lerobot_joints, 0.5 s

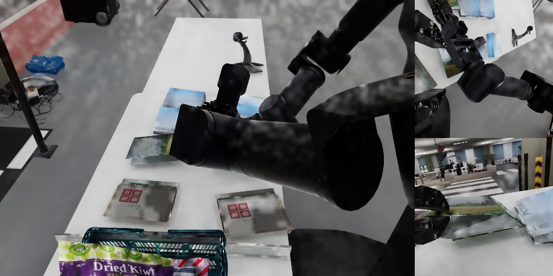R joints 156 -157 -119 -84 -154 -55 12, 557 -178 73, 89 -11 -44, -42 16 -89, 7. L joints 85 138 62 -94 55 -6 -52, 377 3 278, -33 -73 -60, -91 42 0, 69. Camera 443 616 764, 2 -78 -63, -100 -3 0
{"right_j1.pos": 155.6, "right_j2.pos": -157.1, "right_j3.pos": -118.5, "right_j4.pos": -84.0, "right_j5.pos": -154.1, "right_j6.pos": -54.8, "right_j7.pos": 12.2, "right_grip.pos": 7, "left_j1.pos": 85.0, "left_j2.pos": 137.6, "left_j3.pos": 62.0, "left_j4.pos": -94.0, "left_j5.pos": 55.4, "left_j6.pos": -6.4, "left_j7.pos": -51.6, "left_grip.pos": 69}

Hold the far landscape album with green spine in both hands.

{"right_j1.pos": 145.7, "right_j2.pos": -149.9, "right_j3.pos": -90.7, "right_j4.pos": -88.5, "right_j5.pos": -131.8, "right_j6.pos": -68.8, "right_j7.pos": 0.4, "right_grip.pos": 0, "left_j1.pos": 84.9, "left_j2.pos": 137.6, "left_j3.pos": 62.0, "left_j4.pos": -94.0, "left_j5.pos": 55.4, "left_j6.pos": -6.4, "left_j7.pos": -51.6, "left_grip.pos": 69}
